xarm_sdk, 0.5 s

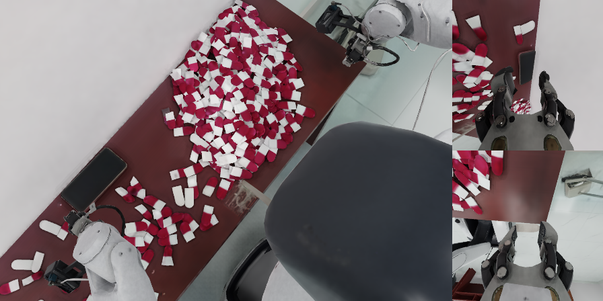R 282 -544 87, 15 4 -99, 7 -100 -3, 45. L 510 198 131, 57 4 -82, 82 5 58, 48. Camera 170 105 1192, 18 -22 -96, -78 -63 0
right.set_servo_cartesian([282.4, -543.6, 87.3, -178.5, -8.9, 3.9])
right.set_gripper_position(317)
left.set_servo_cartesian([510.5, 198.1, 130.7, 144.9, -0.2, 93.7])
left.set_gripper_position(339)

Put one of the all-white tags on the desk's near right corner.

right.set_servo_cartesian([262.5, -571.6, 14.3, -179.7, -8.0, -0.1])
right.set_gripper_position(230)
left.set_servo_cartesian([510.4, 198.0, 130.6, 144.9, -0.1, 93.7])
left.set_gripper_position(341)
